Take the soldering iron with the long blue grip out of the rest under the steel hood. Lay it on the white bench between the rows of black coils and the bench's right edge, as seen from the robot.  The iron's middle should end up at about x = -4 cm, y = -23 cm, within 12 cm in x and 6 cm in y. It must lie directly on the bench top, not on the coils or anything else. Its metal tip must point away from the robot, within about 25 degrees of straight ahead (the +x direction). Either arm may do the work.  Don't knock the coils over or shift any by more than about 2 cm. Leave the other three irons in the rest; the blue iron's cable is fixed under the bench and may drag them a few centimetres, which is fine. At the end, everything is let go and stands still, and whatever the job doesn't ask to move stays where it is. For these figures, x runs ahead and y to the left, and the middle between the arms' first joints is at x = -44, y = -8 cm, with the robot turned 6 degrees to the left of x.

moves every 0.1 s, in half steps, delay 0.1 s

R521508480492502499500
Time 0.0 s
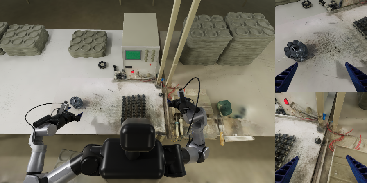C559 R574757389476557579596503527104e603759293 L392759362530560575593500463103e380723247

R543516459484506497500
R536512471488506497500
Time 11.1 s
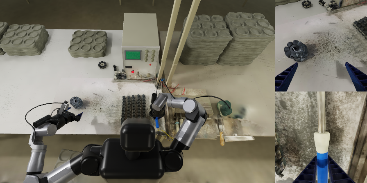C559 R545803362501600500600499504023e582689334 L392759362530560575593500463103e380723247

R488504505
R488504505
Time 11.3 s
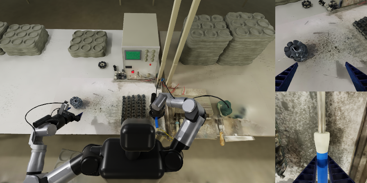C559 R544803362501600500600499504023e581690334 L392759362530560575593500463103e380723247

R488504505
R492504503
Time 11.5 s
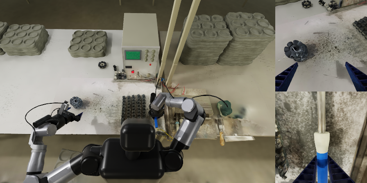C559 R543803363501600500600499504023e580690335 L392759362530560575593500463103e380723247

R496502500
hold
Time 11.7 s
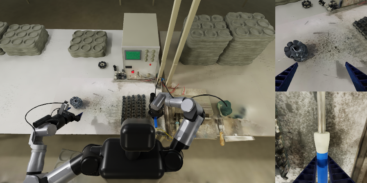C559 R542804363501600500600499504023e580690335 L392759362530560575593500463103e380723247

hold
R498502500500500502530
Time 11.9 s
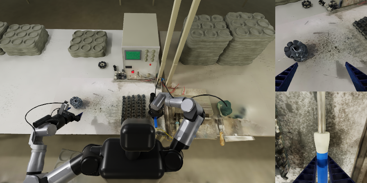C559 R542804363501600500600499504023e580690335 L392759362530560575593500463103e380723247

R498502500500500502530
R500502500500500500523
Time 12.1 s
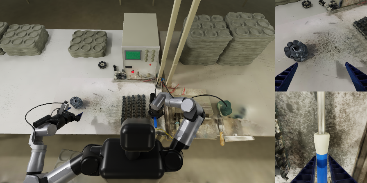C559 R542804363500600500600500504038e580690335 L392759362530560575593500463103e380723247

R500500500500500500505
hold
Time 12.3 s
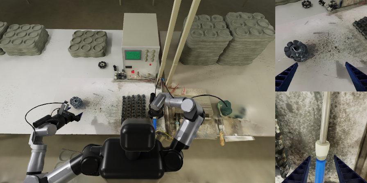C559 R542804363500600500600500504051e580690335 L392759362530560575593500463103e380723247

hold
hold
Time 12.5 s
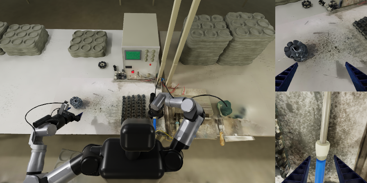C559 R542804363500600500600500504051e580690335 L392759362530560575593500463103e380723247

R500466500500500500505
R500434498500500500505
R498402494502500500519
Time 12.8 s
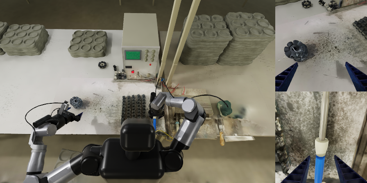C559 R542800362500600499600500503054e581688333 L392759362530560575593500463103e380723247

R497390484500500500517
R495404486502498500520
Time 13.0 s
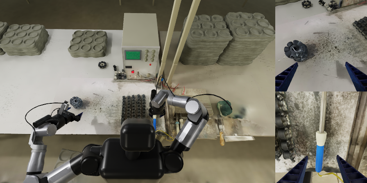C559 R542789361500600499600500503067e583684330 L392759362530560575593500463103e380723247

R497424488502498500512
R497458492500500500506
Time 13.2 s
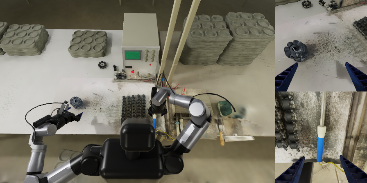C559 R542780360500600500600500503079e585680326 L392759362530560575593500463103e380723247

R498486498
hold
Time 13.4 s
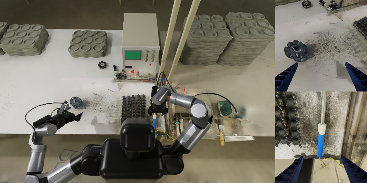C559 R542776359500600500600500503082e585678325 L392759362530560575593500463103e380723247

hold
hold
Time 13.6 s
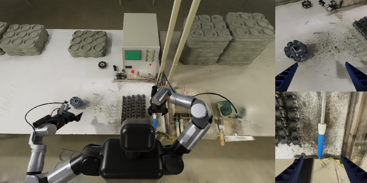C559 R542776359500600500600500503082e585678325 L392759362530560575593500463103e380723247

hold
hold
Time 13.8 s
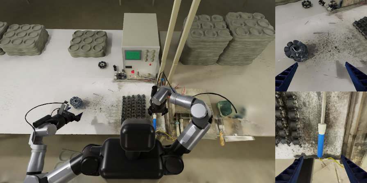C559 R542776359500600500600500503082e585678325 L392759362530560575593500463103e380723247

hold
hold
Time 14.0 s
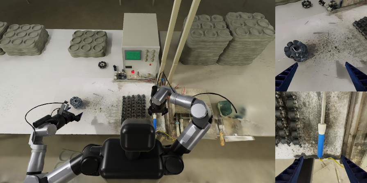C559 R542776359500600500600500503082e585678325 L392759362530560575593500463103e380723247

hold
hold
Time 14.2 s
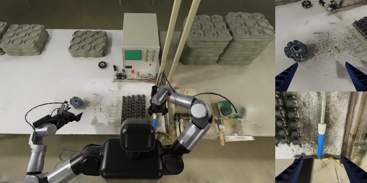C559 R542776359500600500600500503082e585678325 L392759362530560575593500463103e380723247

hold
hold
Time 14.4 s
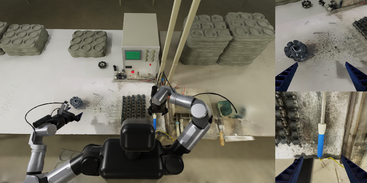C559 R542776359500600500600500503082e585678325 L392759362530560575593500463103e380723247

hold
hold
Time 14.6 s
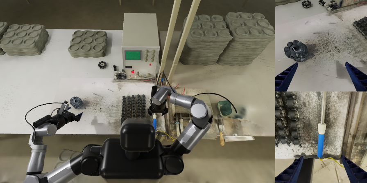C559 R542776359500600500600500503082e585678325 L392759362530560575593500463103e380723247

done
